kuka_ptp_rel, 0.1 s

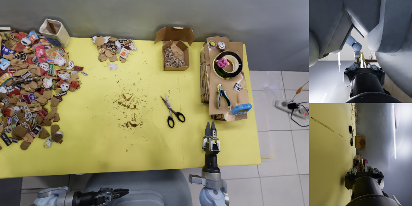R joints -94 70 19 79 -64 -9 52, 332 -313 54, 100 -8 1, -1 0 100, 40. L joints 52 -44 63 -67 80 0 -69, 74 45 14, 12 -99 0, 0 0 -100, 21. Camera 306 3 703, 18 -12 -98, -3 -99 11

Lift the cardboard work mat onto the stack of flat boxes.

R: PTP_REL {A1 -2.20, A2 -1.10, A3 -0.04, A4 2.91, A5 0.58, A6 -0.96, A7 -0.31}
R: GRIP(40.3)
L: GRIP(21.6)
